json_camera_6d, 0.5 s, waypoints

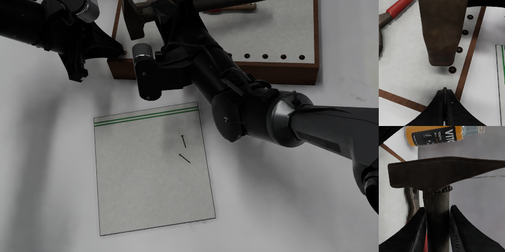R -38 -158 739, -48 -64 60, -5 -66 -75, 21. L -116 -117 787, 72 17 67, 23 86 -46, 0. Camera 707, -9 -45 -89
{"right": {"position": [-0.038, -0.158, 0.739], "rotation": [-0.877, 0.390, -0.281, -0.055, -0.663, -0.747], "gripper": 0.021}, "left": {"position": [-0.116, -0.117, 0.787], "rotation": [0.654, -0.485, -0.581, 0.226, 0.858, -0.462], "gripper": 0.000}}

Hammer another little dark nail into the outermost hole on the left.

{"right": {"position": [-0.048, -0.155, 0.735], "rotation": [-0.878, 0.383, -0.286, -0.046, -0.664, -0.746], "gripper": 0.000}, "left": {"position": [-0.117, -0.113, 0.791], "rotation": [0.657, -0.485, -0.577, 0.223, 0.856, -0.466], "gripper": 0.000}}
